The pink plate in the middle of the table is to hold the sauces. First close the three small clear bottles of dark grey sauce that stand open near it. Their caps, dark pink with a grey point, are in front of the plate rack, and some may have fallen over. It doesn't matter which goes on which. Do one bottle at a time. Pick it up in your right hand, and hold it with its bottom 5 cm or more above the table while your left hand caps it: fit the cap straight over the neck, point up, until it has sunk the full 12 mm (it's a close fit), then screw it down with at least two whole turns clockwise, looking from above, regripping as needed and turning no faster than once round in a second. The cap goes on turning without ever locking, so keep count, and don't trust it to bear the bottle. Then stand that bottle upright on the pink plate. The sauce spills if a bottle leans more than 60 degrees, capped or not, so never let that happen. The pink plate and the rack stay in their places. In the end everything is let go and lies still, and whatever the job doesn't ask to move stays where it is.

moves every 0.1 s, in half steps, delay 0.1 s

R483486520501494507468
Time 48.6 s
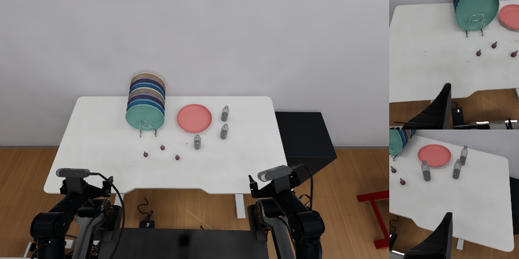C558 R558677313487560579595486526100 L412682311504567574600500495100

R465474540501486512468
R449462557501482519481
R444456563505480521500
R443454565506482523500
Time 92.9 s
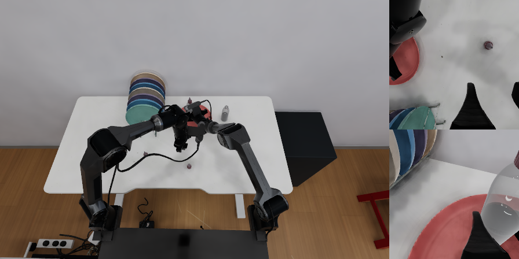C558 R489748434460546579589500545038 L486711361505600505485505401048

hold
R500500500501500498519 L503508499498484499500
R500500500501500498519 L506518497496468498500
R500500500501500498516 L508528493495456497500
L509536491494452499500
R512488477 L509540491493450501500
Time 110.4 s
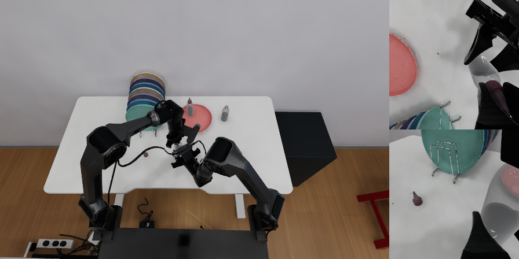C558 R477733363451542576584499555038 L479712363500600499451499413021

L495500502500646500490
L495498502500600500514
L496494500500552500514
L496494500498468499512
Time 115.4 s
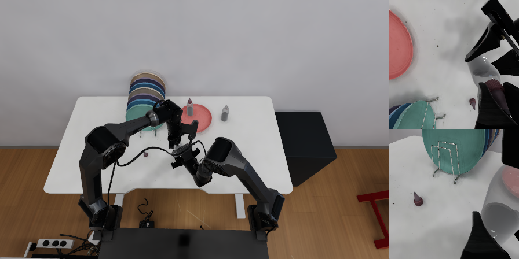C558 R477733363451542576584499555038 L478712363501600498471498404021

L501506503502648501490
L500506500502648501490
L500500500502600501514
L500496500501554503514
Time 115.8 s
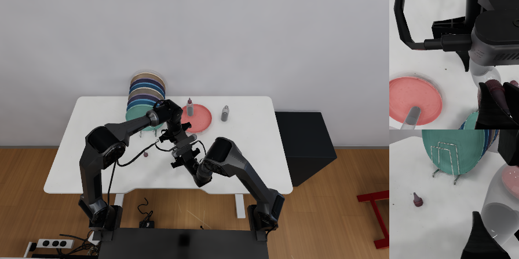C558 R477732363451541577584499555038 L479712363501600499411500455023

L500496500499468502510
L500496500496410503500
L500498500495370502500
L500498500495358502500
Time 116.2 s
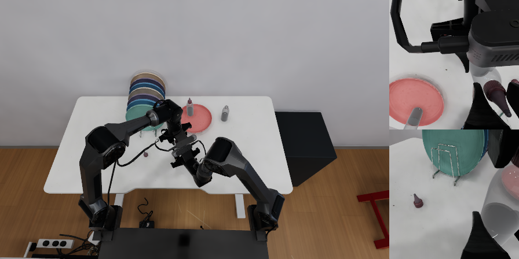C558 R477732364450540577584499555038 L479712363501600499419500442034

L500498500495354502500
L500498500495352502500
L500498500495350502500
L498498499495350502500
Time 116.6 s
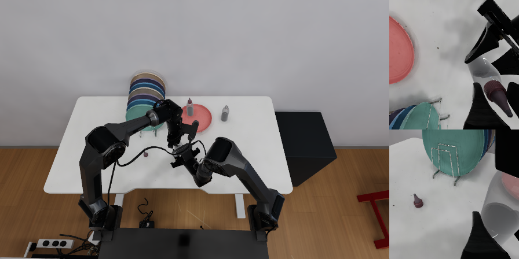C558 R477732364450540577584499555038 L478712363501600498486498401034

L498498499496350503500
L498498499496352503500
L499498497496352503500
L499498497496352503500
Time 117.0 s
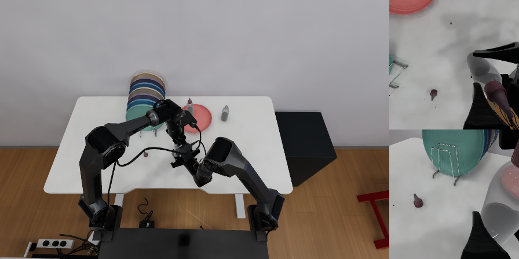C558 R477732364450541577584499555038 L478712363501600498565498424034

L499498497496352503500
L500498496496352503500
L502498496496354503500
L502498496497354501500
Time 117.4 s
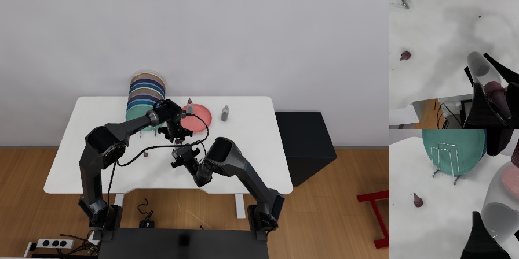C558 R477732363451541577584499555038 L477712362502600498600498497034

L502498496497354501500
L502498496496354503500
L504498497497400501500
L504498497499448502500
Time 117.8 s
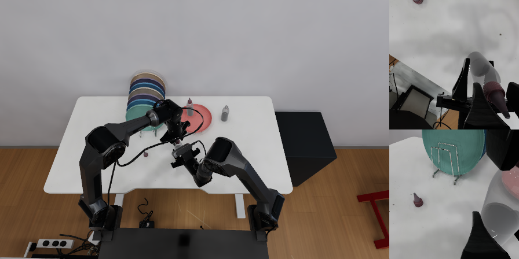C558 R477732363451541577584499555038 L477712362502600499571500570034

L504498497499486502500
L504498497
L504498497
L504498497
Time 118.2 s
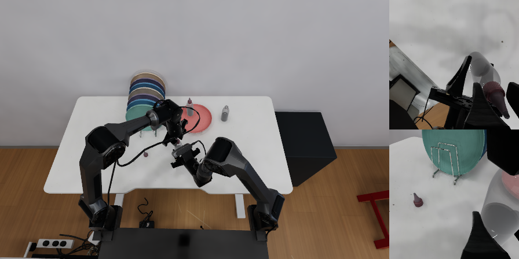C558 R477732363451541577584499555038 L478712362502600499560500580034

L504498497
hold
hold
hold
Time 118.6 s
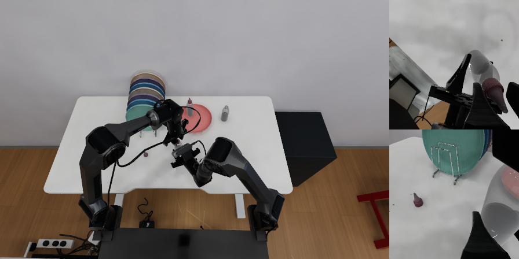C558 R477732363451541577584499555038 L478711361502600499561500580034

L499504502
hold
hold
hold
hold
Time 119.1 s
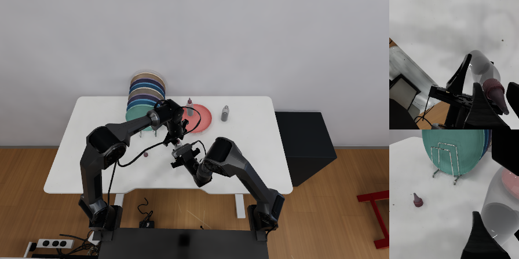C558 R477732363451541577584499555038 L478711361501600498561501580034

hold
L498500499500500500476
L498500499500500500476
L498506499500500500488
L498512499500500500490
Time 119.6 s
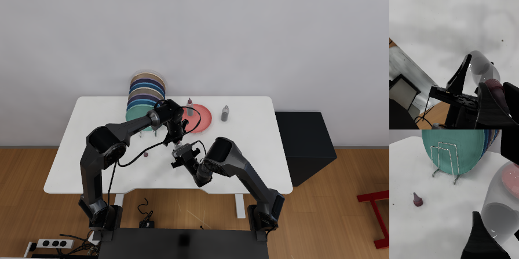C558 R477732363451541577584499555038 L478711361501600499561501580021

L498510499503548499490
L498510499503594499490
L498508499503632499490
R499496502 L498508499503646499490
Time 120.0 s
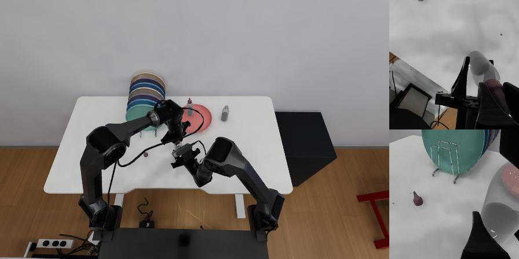C558 R477733363451542576584499555038 L478712362501600498581500559021

R499496502 L496506498503648499490
R499496502 L496506498503648499490
R497496501 L496506498503648499490
R497496501 L496506498503648499490
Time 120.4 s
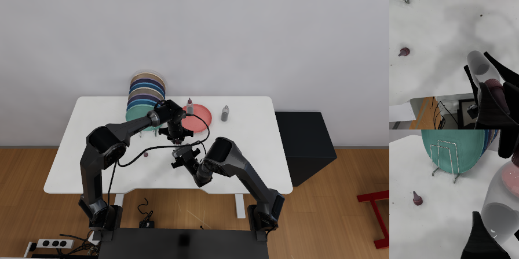C558 R477733363451542576584499555038 L478712362501600498598499481021

R497496501 L496506500503648499490
R497496501 L496506498503648499490
R497496501 L496506498503648499490
R499496502 L496506500503648499490
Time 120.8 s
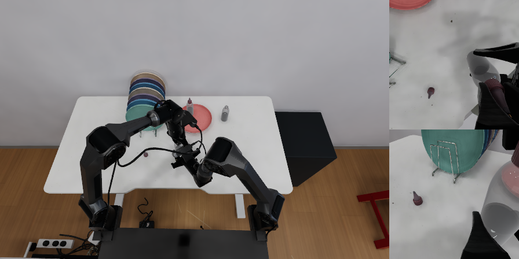C558 R477733363451542576584499555038 L478712363500600498552498414021

R499496502 L496506498501648498490
L496506498501648498490
L496506500503648499490
L497506501503648499490
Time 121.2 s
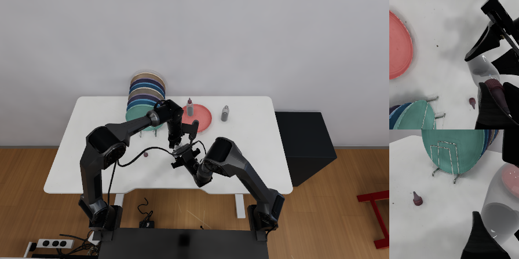C558 R477733363451542576584499555038 L478712363500600498471498404021

L497508501503646499490
L497508501503648499490
L499502502501600498514
L497498501500552500514
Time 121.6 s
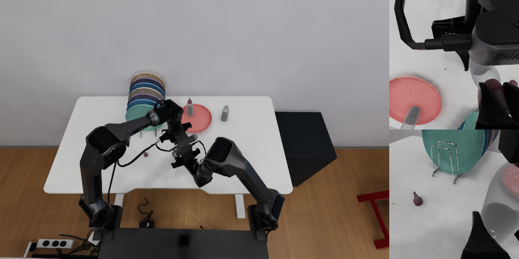C558 R477732363451541577584499555038 L479712363500600499411499455023

L497500501498468499510
R501508498 L497498501497408501500
R499510497 L497500501496370500500
R501510498 L497498501496356500500
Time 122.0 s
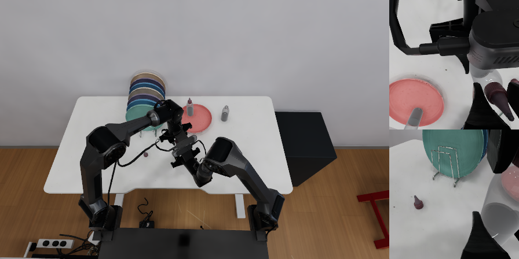C558 R477731364450540577584499555038 L479712363500600499418499442034

R501510498 L497498501496352500500
R501508498 L497500501496350500500
R499508497 L497500501496350500500
R499506497 L497500501496350500500
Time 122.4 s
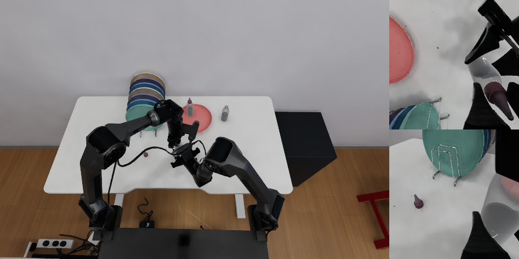C558 R477731364450540577584499555038 L478712363500600498486498401034

R501504498 L496498500496350500500
R503504499 L496500500496350500500
L496500498496350500500
L496500498496350500500
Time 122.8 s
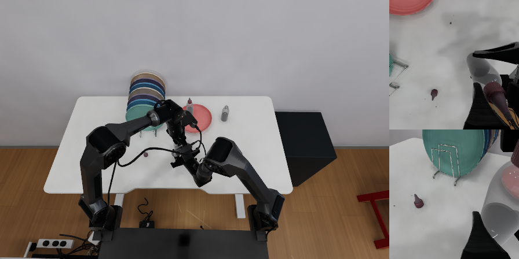C558 R477732364450541577584499555038 L478712363500600498564498423034

L496500498498350499500
L496500498497350501500
L499500497496350498500
L499498497498352499500
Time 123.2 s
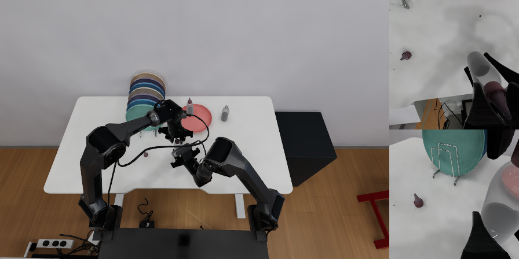C558 R477732363450541577584499555038 L477712362501600498600499496034

L499498497498352499500
L501498498498352499500
L501498498498400499500
L501498498498448499500
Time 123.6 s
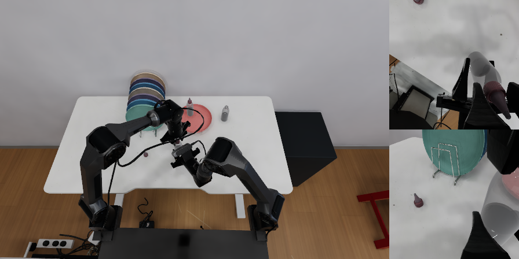C558 R477732363450541577584499555038 L478712362501600499571500570034

L501498498500484500500
hold
hold
hold
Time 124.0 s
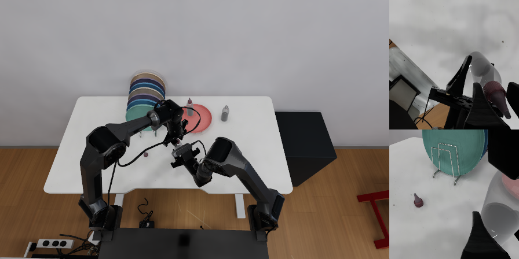C558 R477732363450541577584499555038 L478712362501600499560500580034

hold
L501498498500500500476
L501498498500500500476
L500502500501500498488
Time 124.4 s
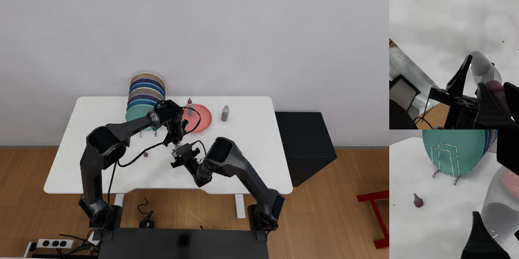C558 R477732363450541577584499555038 L478712361501600499560501580022

L500508500501500498489
L500508500501548498490
L500508500501596498490
L500506500503634499490
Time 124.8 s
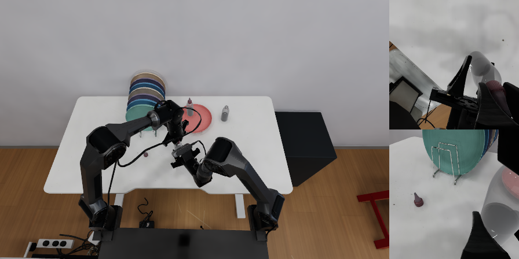C558 R477732363450541576584499555038 L478712361501600499569500572021

L500506500503644499490
L499506502504646497490
L498506499503648499490
L498506499503650499490
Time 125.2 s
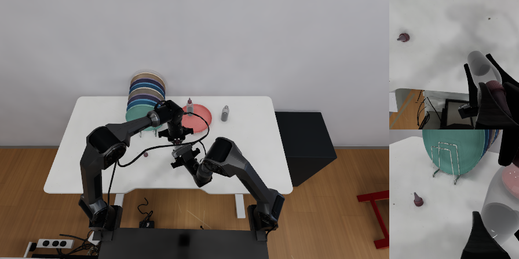C558 R477732363450541576584499555038 L478712362501600498600500502021

L498504499503648499490
L498504499501648498490
L498504499501648498490
L497504501502648496490
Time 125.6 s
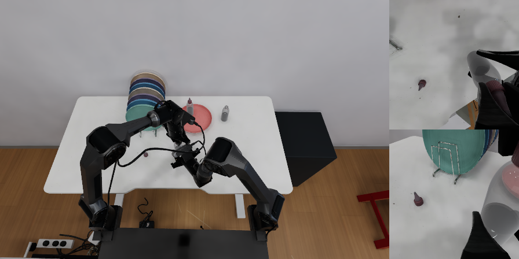C558 R477732363450541576584499555038 L478712362500600498569498427021

L496504503504648497490
L498504504504648497490
L497504501503648499490
L497504501503648499490
